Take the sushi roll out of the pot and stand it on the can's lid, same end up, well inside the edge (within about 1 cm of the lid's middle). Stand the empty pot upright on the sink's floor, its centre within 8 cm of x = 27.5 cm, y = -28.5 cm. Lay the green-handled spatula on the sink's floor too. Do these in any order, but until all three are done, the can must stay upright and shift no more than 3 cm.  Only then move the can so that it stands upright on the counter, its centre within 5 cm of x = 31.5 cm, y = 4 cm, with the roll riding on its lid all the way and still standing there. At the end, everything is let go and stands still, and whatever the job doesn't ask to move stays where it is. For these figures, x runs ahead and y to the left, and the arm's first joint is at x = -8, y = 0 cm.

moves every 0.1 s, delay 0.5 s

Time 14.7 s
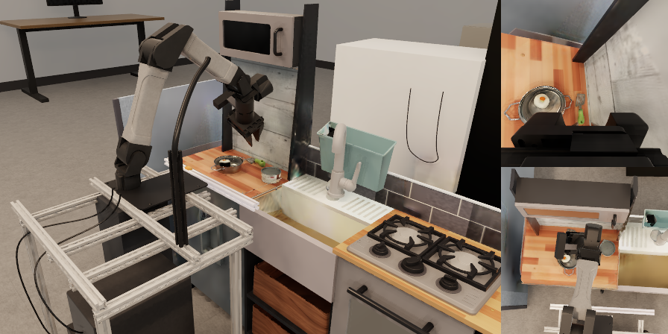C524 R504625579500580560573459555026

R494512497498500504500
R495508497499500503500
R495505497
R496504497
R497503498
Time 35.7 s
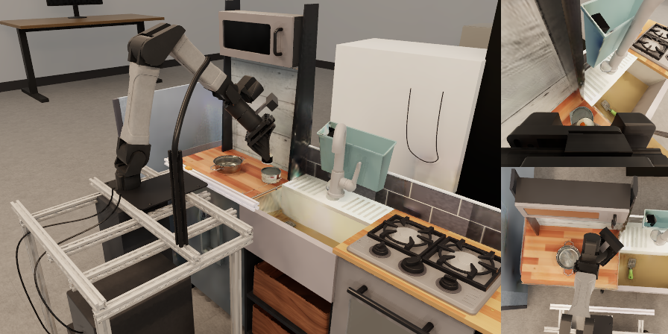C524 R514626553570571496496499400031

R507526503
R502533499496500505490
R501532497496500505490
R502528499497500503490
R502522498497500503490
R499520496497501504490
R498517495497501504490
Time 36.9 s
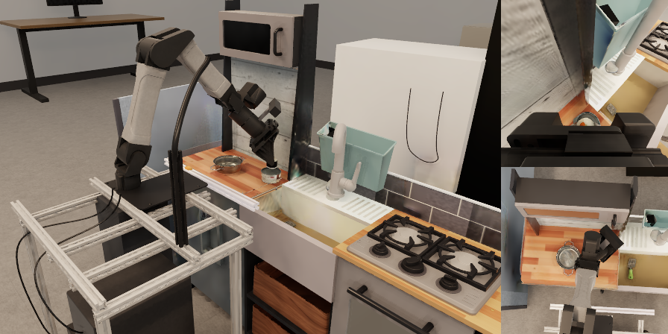C524 R518631556572569498496502400031

R500503499
hold
hold
R501500499499500500528
R501500499499500500528
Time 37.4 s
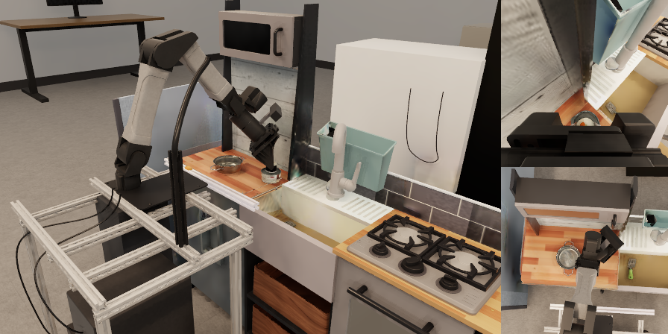C524 R518635555570571496495500400031

R501500500500500500520
R502498500
R502497500
R502497501
R501497501
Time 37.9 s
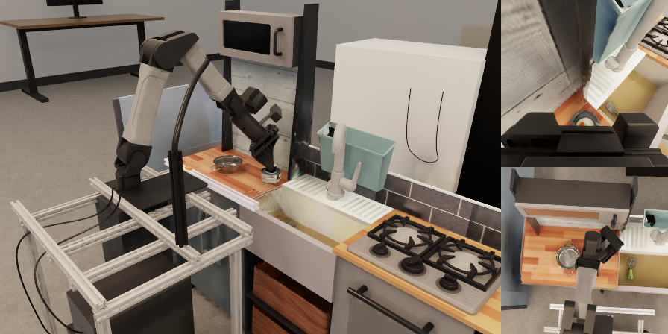C524 R517636554570571496495499400059

R501497501
R501497501
R501497501
R501497501
R501498501
R501497501
R501498501
R501498501
R501498501
R501498501
R501498501
R501498501
R501498501
R501498501
R501498501
R501498501
R501498501
hold
R495480501501500499500
R489461502502500497500
R480454502500495498500
R474456502499491498500
R467472504495479499473
R463486506491469500473
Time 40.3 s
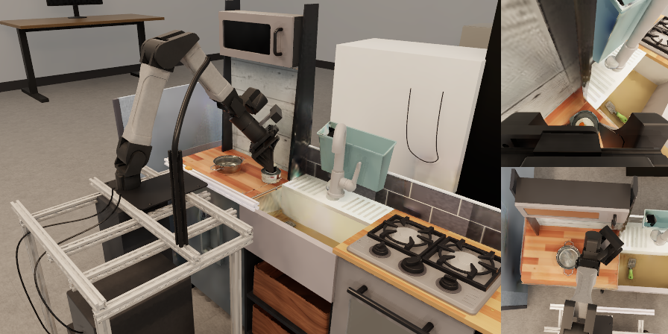C524 R517636554569572495495498400057

R455502508488462502486
R450511511486459503507
R446515513486457503500
R446516513487456502500
R446515513487456501500
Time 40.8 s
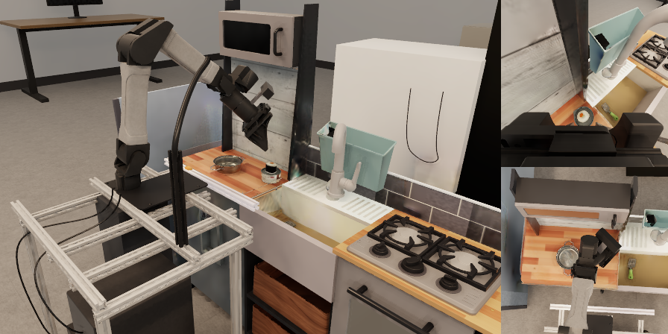C524 R510616554574567505509498400023

R446515513487456501500
R446516513487456501500
R446517511487456501500
R445519510487457501500
R444519510487457501500
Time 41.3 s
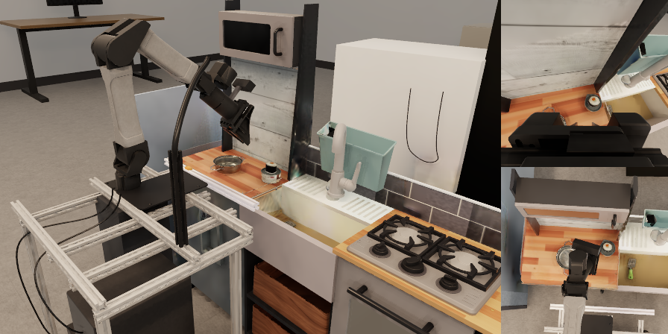C524 R494616558565569530554485418029

R449526509487458502500
R455533507486458503500
R470536511490470502500
R481539516494481501500
R486533509496490502500
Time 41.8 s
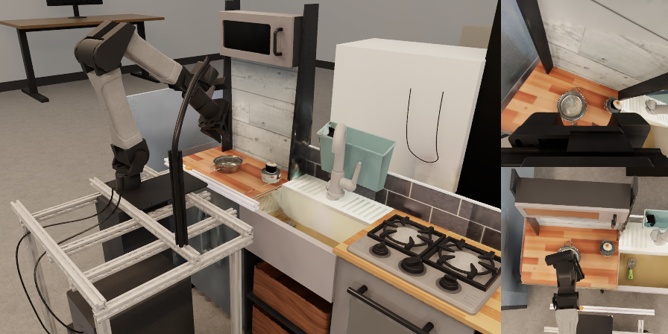C524 R477617564545574550588475459029

R485527497494494504500
R485522492494496504500
R486520493495497504500
R486520493495497504500
R486520493495497504500
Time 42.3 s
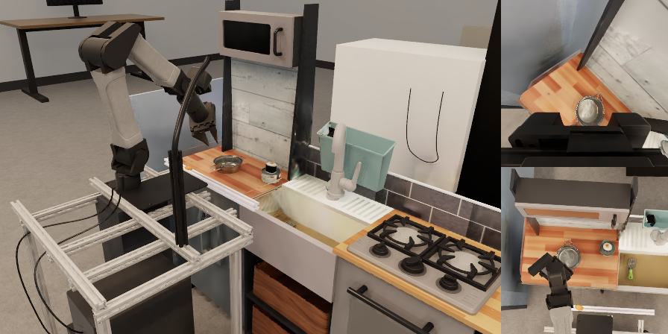C524 R470623572530575559595470490029

R489517494495498504500
R493510496497499502500
R497504498
R498502498
hold
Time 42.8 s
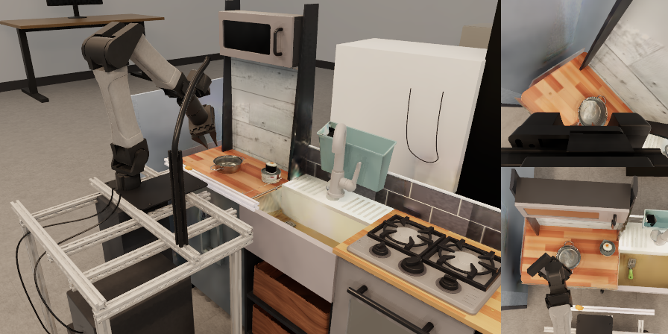C524 R468626571527577557596471493029

hold
R506509502
R512518504
R513525506
R512526505
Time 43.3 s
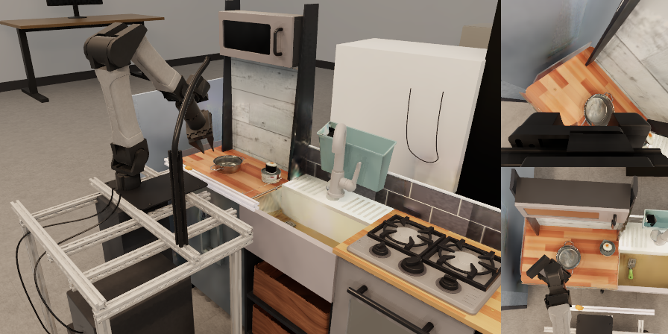C524 R467628570525579556596473495029

R511521504
R510517503
R508514504
R507514504
R506509502
R505504500
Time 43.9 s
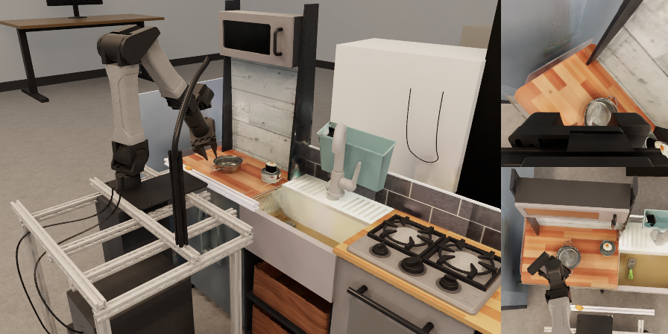C524 R469637574524580556596473497029

R505500501
R505499501
R505499501
R505499500
R505499500
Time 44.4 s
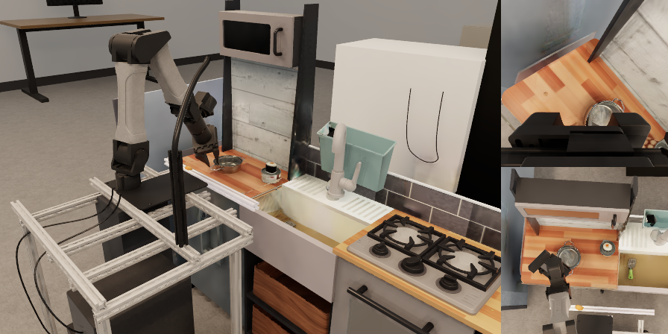C524 R470642575524580555596474497029

R504499500
R503498501
R502498501
R502498501
R502498501
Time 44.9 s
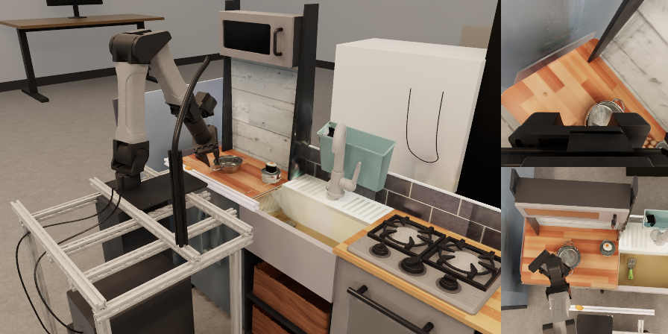C524 R471642575524580555596473496029

R502498501
R501498502
R501498502
R501498502
R501498502
R501498502
R501498502
R501499501
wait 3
R500500500500500500471
R500500500500500500471
R500500500500500500485
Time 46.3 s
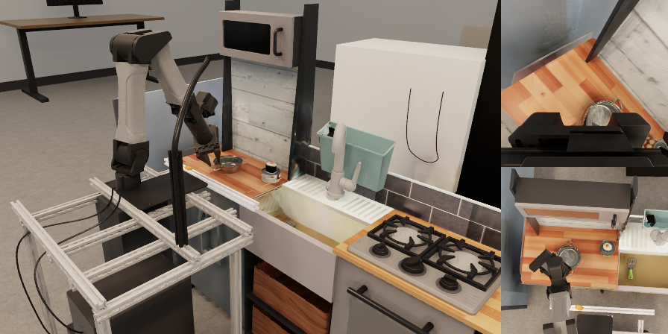C524 R471642575525580555596473496029

R499500500500500501495
R499500500500500501495
R499500500501500501495
hold
hold
hold
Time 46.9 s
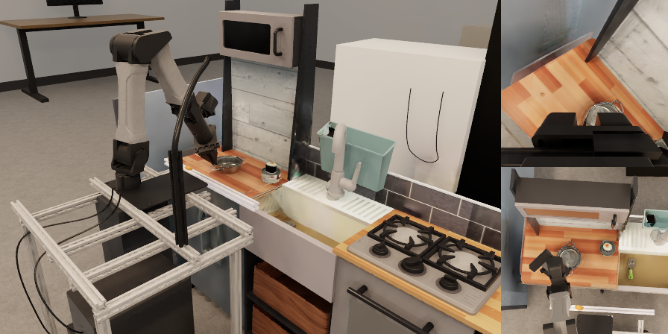C524 R472642575525579555596473496006

hold
R503475506503500499495
R507450512506500497495
R513426507507506496495
R520410503508512494495
R537427481506519494495
R552450462504524494495
R561482443499526497495
R560500438496525499495
R559500439496522498495
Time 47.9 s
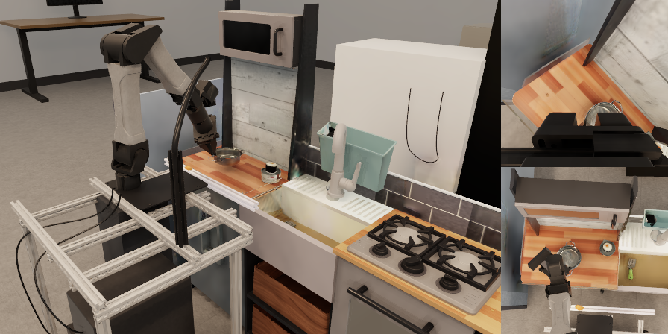C524 R472626574525580555597476492005

R560500441496520498495
R559499441496519498495
R559498441497518498495
R558501442497518499495
R558504443497518499495
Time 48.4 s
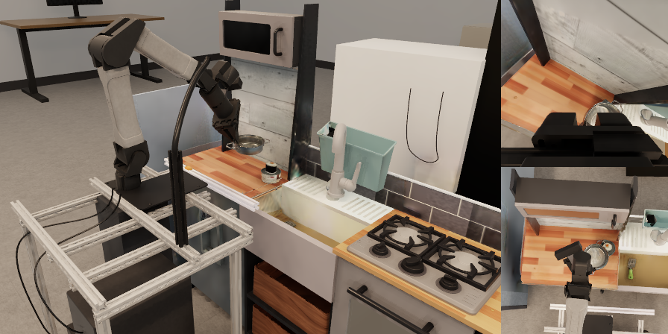C524 R495617554544578544587475457005

R550520451497515500495
R543535457497512500495
R524558470496507502495
R507574480496502504495
R497579488496499505495
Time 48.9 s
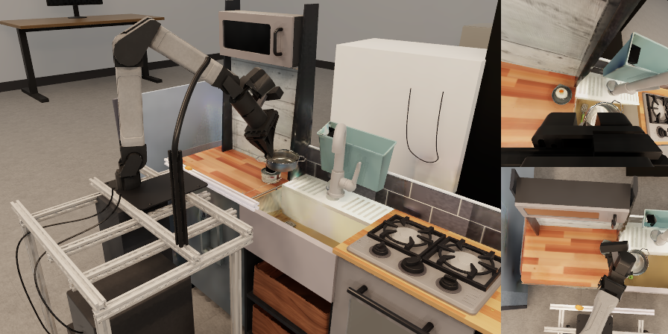C524 R520618528556579525568474431005

R489585489496498507495
R489577490496498506495
R490567491497498505495
R491549494497498504495
R490535496498498503495
